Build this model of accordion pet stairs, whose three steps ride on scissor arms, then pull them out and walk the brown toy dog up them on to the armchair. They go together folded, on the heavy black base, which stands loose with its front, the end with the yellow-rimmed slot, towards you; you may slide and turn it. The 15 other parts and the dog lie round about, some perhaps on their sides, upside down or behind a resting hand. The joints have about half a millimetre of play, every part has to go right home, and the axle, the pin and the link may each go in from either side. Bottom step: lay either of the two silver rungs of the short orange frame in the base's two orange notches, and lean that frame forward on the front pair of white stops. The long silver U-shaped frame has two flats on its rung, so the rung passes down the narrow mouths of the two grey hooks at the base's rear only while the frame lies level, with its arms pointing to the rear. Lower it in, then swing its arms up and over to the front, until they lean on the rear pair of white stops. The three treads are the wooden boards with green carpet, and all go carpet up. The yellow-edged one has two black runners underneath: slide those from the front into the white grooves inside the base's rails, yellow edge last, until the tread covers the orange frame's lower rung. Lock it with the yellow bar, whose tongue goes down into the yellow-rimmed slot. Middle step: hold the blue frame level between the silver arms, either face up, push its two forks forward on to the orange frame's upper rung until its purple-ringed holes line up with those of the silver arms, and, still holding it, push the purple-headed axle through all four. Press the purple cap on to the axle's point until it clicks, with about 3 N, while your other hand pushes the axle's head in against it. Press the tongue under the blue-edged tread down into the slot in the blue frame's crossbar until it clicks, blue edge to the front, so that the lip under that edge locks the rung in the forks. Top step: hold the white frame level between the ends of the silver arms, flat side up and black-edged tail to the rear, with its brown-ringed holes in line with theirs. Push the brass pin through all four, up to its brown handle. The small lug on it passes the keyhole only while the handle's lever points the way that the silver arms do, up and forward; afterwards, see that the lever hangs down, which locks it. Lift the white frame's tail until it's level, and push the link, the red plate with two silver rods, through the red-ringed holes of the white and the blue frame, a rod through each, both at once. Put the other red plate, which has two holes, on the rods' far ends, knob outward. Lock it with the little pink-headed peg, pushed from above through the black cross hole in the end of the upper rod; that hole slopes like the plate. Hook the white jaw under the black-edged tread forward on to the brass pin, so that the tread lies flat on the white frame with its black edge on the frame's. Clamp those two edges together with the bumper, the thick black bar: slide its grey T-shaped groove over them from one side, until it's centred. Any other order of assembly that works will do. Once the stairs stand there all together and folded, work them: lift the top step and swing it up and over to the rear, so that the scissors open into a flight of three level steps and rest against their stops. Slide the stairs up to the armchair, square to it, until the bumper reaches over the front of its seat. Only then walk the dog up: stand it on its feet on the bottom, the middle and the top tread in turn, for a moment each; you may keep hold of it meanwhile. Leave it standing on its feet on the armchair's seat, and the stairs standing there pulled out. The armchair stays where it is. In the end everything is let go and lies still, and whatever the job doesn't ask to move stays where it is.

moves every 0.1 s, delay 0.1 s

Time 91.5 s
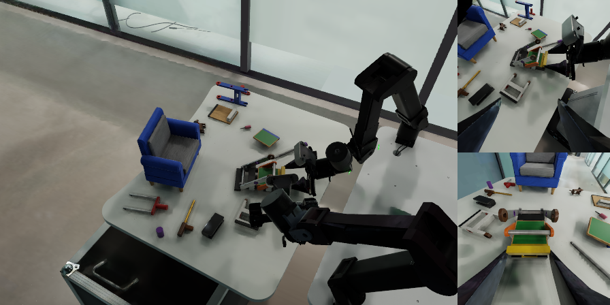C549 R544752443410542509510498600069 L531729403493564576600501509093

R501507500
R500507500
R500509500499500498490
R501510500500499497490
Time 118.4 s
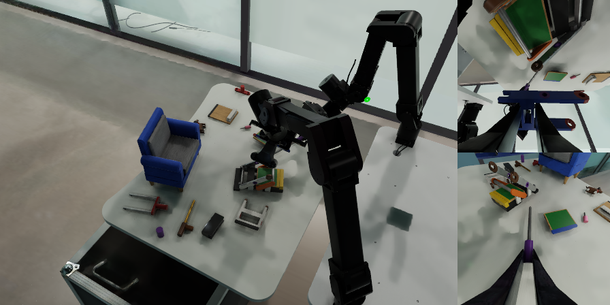C549 R560750484428554456444493583015 L541730457522588541415497552020

R485489500506478503490 L479502478489484502490
R483494501505478503490 L480502479489483502490
R482495501504478504490 L480504478488483502490
R481496501503478506490 L479504478488483502490
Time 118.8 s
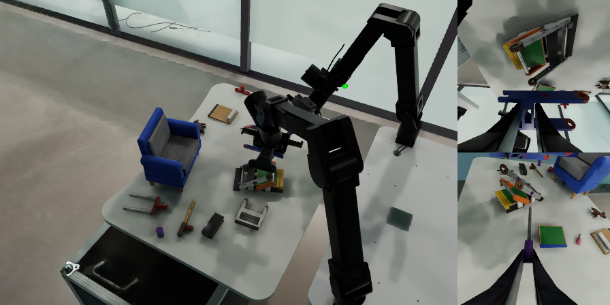C549 R551746487439556444426483565015 L534731450512594532406500535020

R481496501502477508490 L479503478489484502490
R480496501501478509490 L481512480490486502490
R480495500500478510490 L483520482491488502490
R479494500499479511490 L490517488494493501490
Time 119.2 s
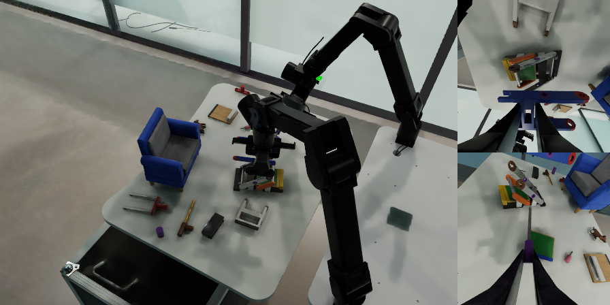C549 R541747490451554432413473542015 L527733443504597522401500517020

R479494501498480511490 L495510494497497500490
R480494501497482512490 L498504499
R483495500497484511490 L499504498
R487494498496488509490 L499503498
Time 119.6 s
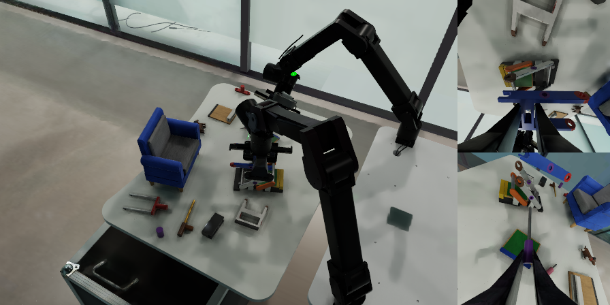C549 R531747493461549422411460520015 L525735441502598520401499513020

R491496493496492506490 L500503498
R494497489496495505490 L500503498
R495498489496496504490 L500502498
R495497491496497503490
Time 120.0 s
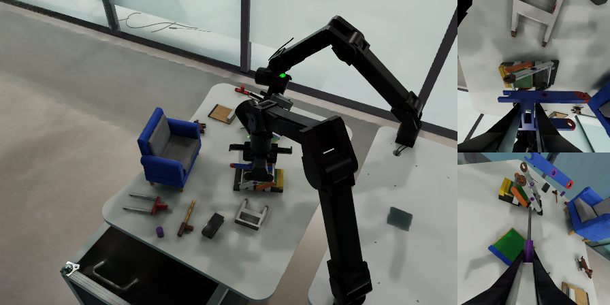C549 R528748492466545418412453511015 L525736441502598519401500513020

R495497492496498503490
R495497492497498502490
R494497492497498503490
R496496493497498502490
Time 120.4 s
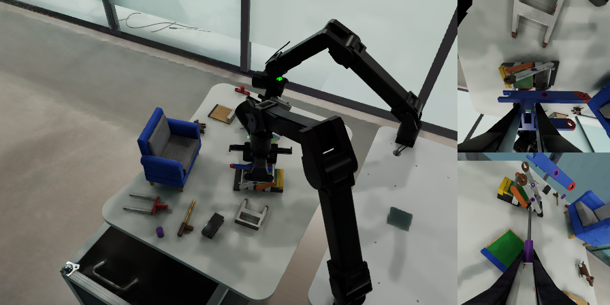C549 R526750490467544416413451508014 L525736441502598519401500513020

R498495495497499502490
R499493496497500501490
R499493497496500500490
R499493497496500500490
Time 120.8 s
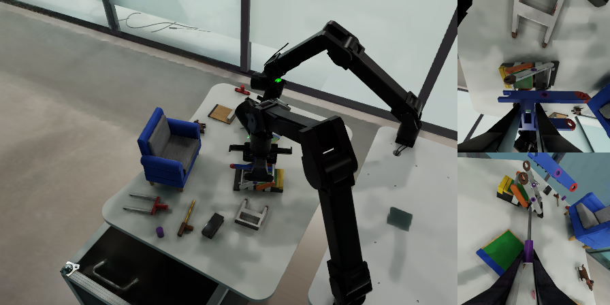C549 R525750489468544416414449507014 L525736441502598519401500513020

R500493497497500500490
R500496497
R500497498
R500497499
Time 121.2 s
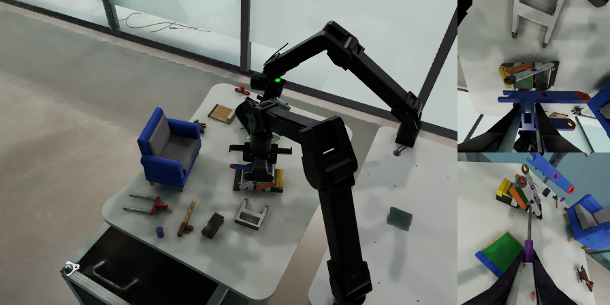C549 R525750488468542415414449508014 L525736441502598519401500513020

R500497500
R500498501
hold
hold
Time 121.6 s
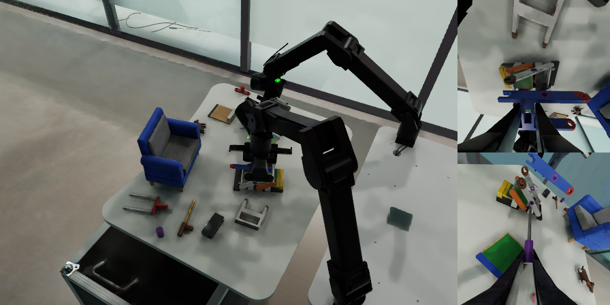C549 R525749488468541415414450508014 L525736441502598519401500513020

hold
hold
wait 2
L500500501501499500490
L500501502502499501490
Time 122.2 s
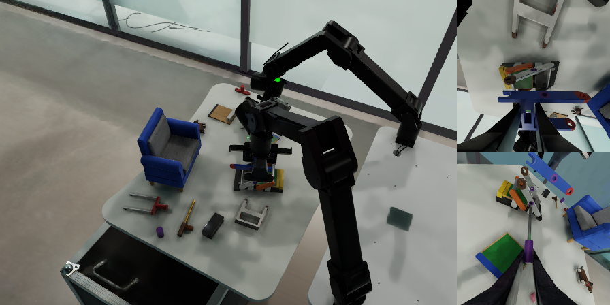C549 R525749488468541415414449508014 L525736441502598519401500513020

L499502503
L499502503
L499503503
L499504503
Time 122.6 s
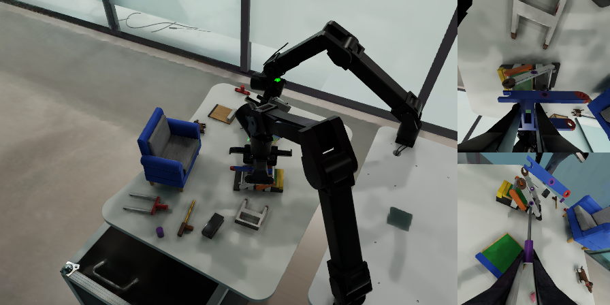C549 R525749488468541415414449508014 L525738440502598519401500512020

L499504503
L499506502
L500505501
L499502502
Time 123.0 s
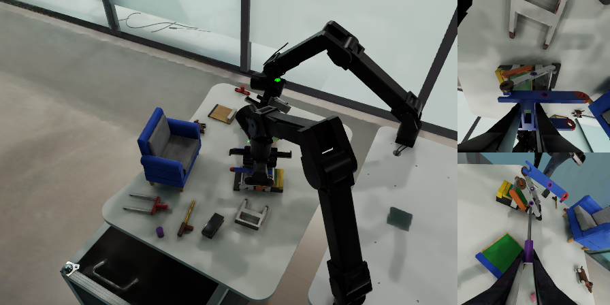C549 R525749488468541415414449508014 L525740441502598520401499512020

L499500500
L499500499
L499500497
L499498497
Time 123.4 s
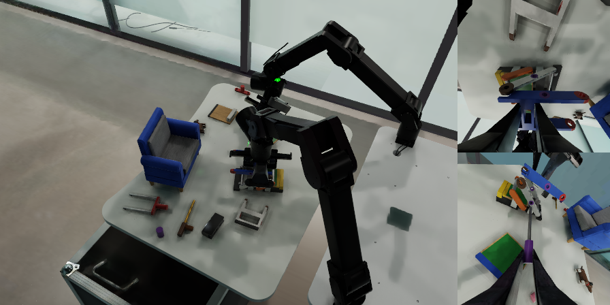C549 R525749488468541415414449508015 L526741440502598520401499512020

L499497496
L500497495
L500497495
L500498496
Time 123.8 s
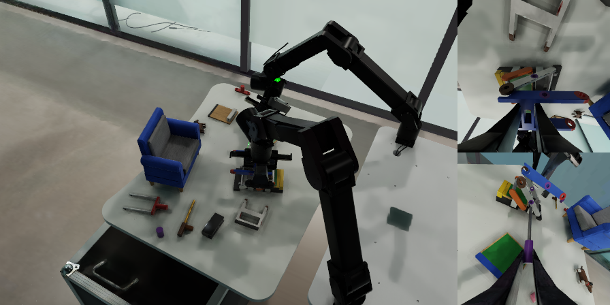C549 R525749488468541415414449508015 L525741440501598521401499512020

L500498497497501500490
L500499497495501500490
L500501497492500500490
L500503497490500501490
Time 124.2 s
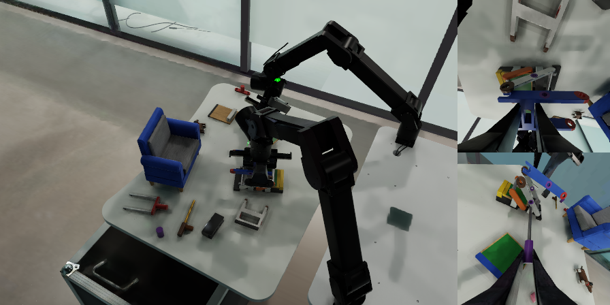C549 R525749488468541415414449508015 L525740440502598518401500512020

L501503497489500502490
L502504498488500502490
L501504499491500501490
L501504499493500500490
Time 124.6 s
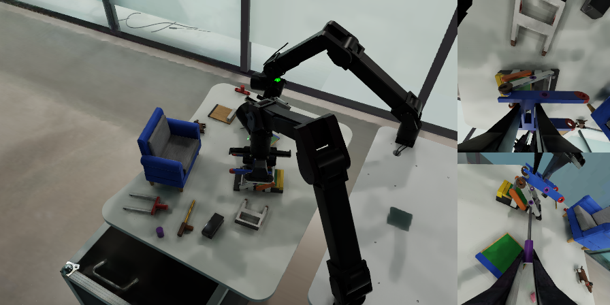C549 R525749488468541415414449508015 L525742440500600505401499512020

L501503500495500500490
L501503501495500501490
L502504500497500501490
L501505499
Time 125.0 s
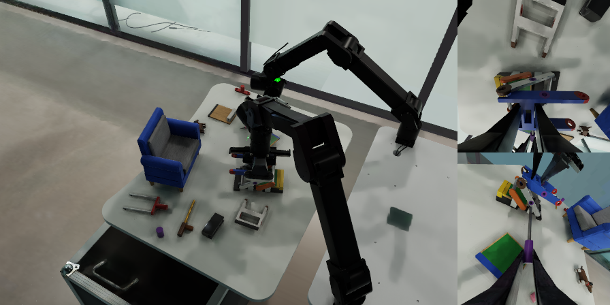C549 R525749488468541415414449508015 L525743440500600499401500512020

L500506500
L500506501
L500507501
L500507501
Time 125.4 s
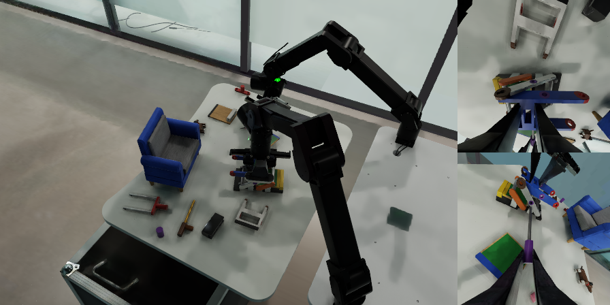C549 R525749488468541415414449508014 L525745440500600498401500512020

L500507501
L500507501
L500507501
L500507501
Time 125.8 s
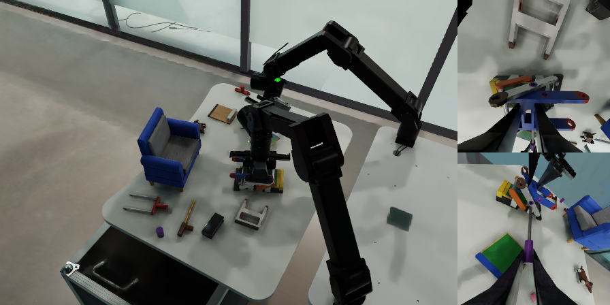C549 R525749488468541415414449508015 L525748440500600498401500512020

L500507501
L500507501
L502506501
L503505501
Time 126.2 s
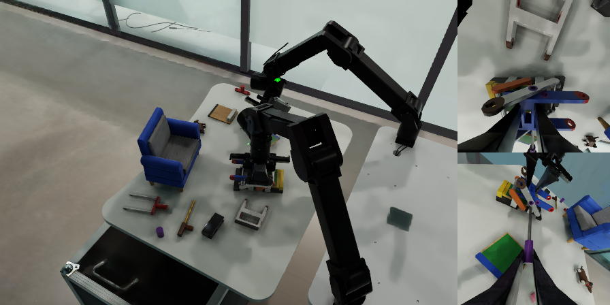C549 R525749488468541415414449508015 L525750440499600498401500512020

L505503500
L507501500
L507499500
L508498500
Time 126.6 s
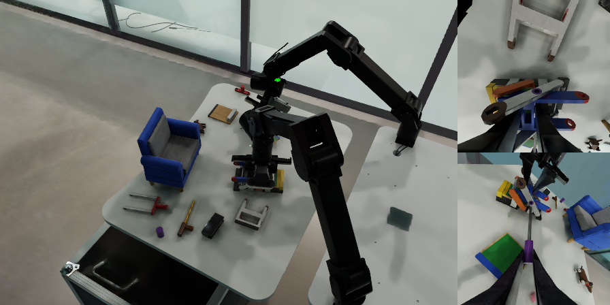C549 R525749488468541415414449508015 L526752440499600498401499512020

L510498500
L512499499
L511499500
L510499500500501497490
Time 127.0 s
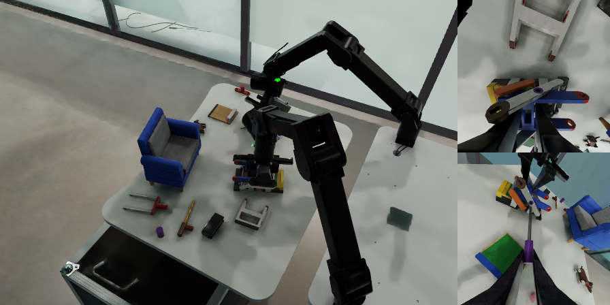C549 R525749488468541415414449508015 L527751440497600498401497511020

L509500500499501497490
L509500500500501497490
L508500500
L504500500
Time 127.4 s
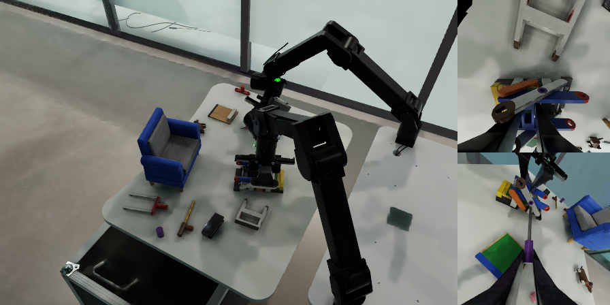C549 R525749488468541415414449508015 L529751439498600498401498511020

L503499500
L503499500
hold
hold
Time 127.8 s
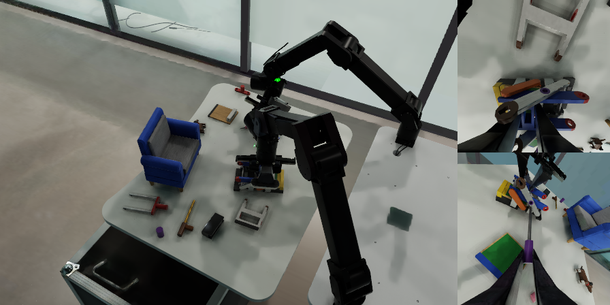C549 R525749488468541415414449508015 L529751439499600498401500512020

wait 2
R500499498499501500490 L499500500
R501498496498501499490
R500498495
R499498495
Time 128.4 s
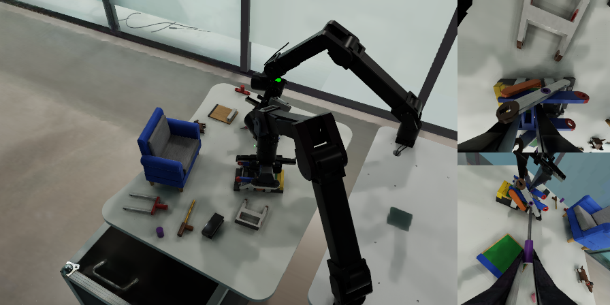C549 R525749488468541415414450509015 L530751439499600498401500512020

R498499494
R498499495
R499499495
R499499495
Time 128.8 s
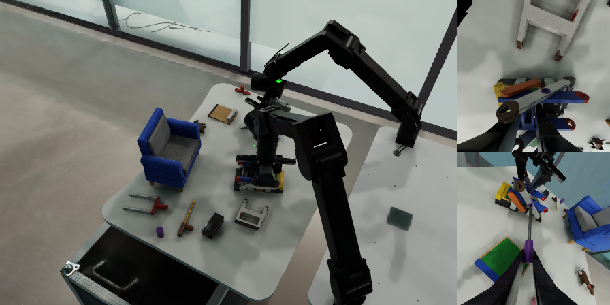C549 R525748486468541415414450509015 L530751439499600498401500512020

R499499496
R499500498
hold
hold
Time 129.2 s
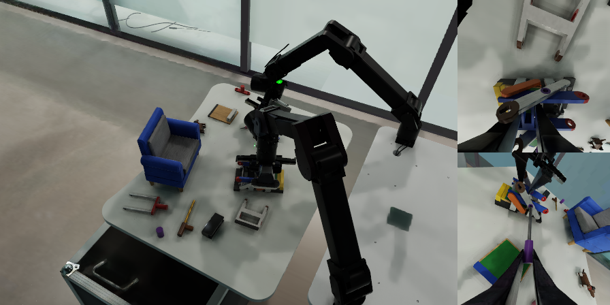C549 R525748485468541415414450509015 L529751439500600498401500512020

hold
hold
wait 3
R500500499500499499490
R500500499
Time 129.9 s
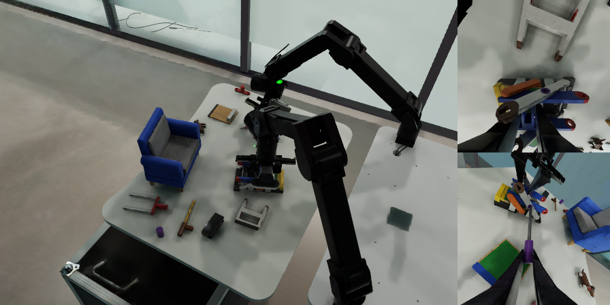C549 R525748485467540414414450509015 L529751439499600498401500512020

R501501498
R501503497
R500502497
R500501496
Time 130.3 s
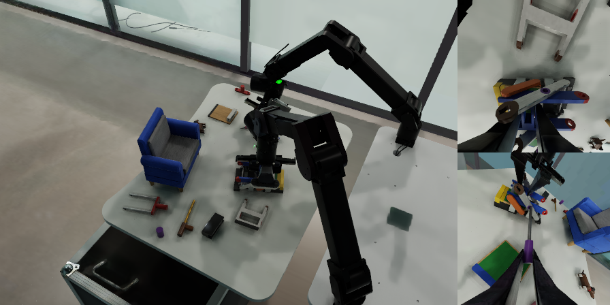C549 R525748485468540414414451509015 L529751439499600498401500512020

R500501495
R499500495
R498498497
R499498498
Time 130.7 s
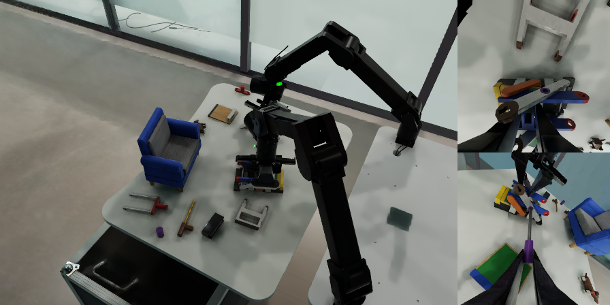C549 R525749483468540414413451509015 L529751439499600498401500512020

R498498498
R498498498
R498498498
R498498496
